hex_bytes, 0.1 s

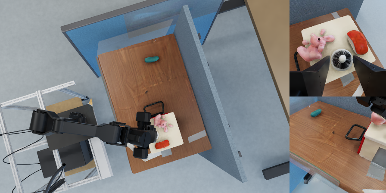R 33 1143 -68, 61 79 -5, -8 -1 -100, 41. Camera 1290, 0 100 8, 100 0 0

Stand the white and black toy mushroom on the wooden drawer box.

8307FB7D080080080087A
